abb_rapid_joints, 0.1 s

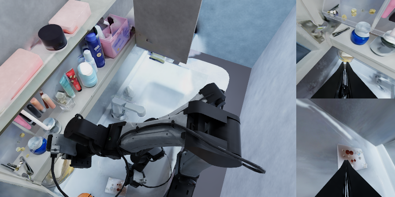R joints 51 200 90 79 -19 -51, 233 232 19, 25 84 -48, 83 8 56, 2. L joints 14 83 43 1 -13 -11, 376 281 477, 68 39 -62, 51 -86 2, 7. Camera 66 333 1133, 21 -46 -86, -91 -41 0
T_ROB_R: MoveAbsJ [51.0,199.6,90.3,78.7,-19.4,-50.7], vmax, fine, tool0;
T_ROB_R: g_MoveTo 1.6;
T_ROB_L: MoveAbsJ [13.6,82.8,42.7,0.6,-12.6,-11.3], vmax, fine, tool0;
T_ROB_L: g_MoveTo 7.0;

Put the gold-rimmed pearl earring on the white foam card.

T_ROB_R: MoveAbsJ [51.1,199.8,90.0,78.0,-19.0,-50.5], vmax, fine, tool0;
T_ROB_R: g_MoveTo 1.5;
T_ROB_L: MoveAbsJ [9.6,87.4,39.5,3.4,-22.0,-23.1], vmax, fine, tool0;
T_ROB_L: g_MoveTo 3.6;
